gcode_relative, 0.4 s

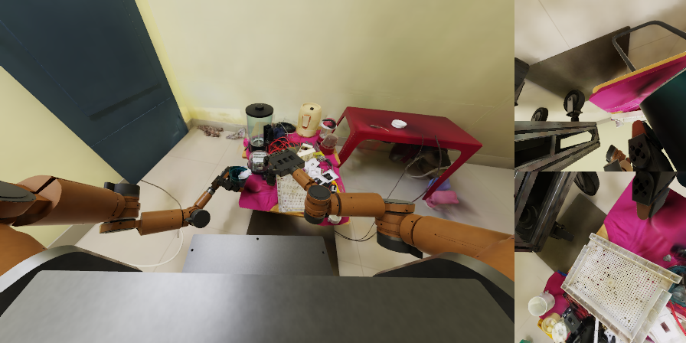R 598 -79 137, -12 10 -99, -96 23 14, 117, tips -95 -58 161, -154 -181 142, -130 -202 139, -37 -90 43, -19 -109 35. L 609 94 61, -28 -89 -36, 90 -12 -41, 52, tips -86 54 162, -120 140 138, -80 144 151, -37 90 42, -18 109 35. Base. Camera 97 -2 737, 67 1 -74, 2 -100 0

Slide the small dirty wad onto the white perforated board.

T1 G91 G1 X-53.2 Y0.3 Z-8.8 A-2.1 B15.7 C-12.4 S150.0
T1 M100 (thumb) 0.3 10.4 5.4
T1 M100 (index) -27.4 -23.7 -23.8
T1 M100 (middle) -27.7 -25.5 -24.8
T2 G91 G1 X0.0 Y0.0 Z0.0 A0.0 B0.0 C0.0 S48.2
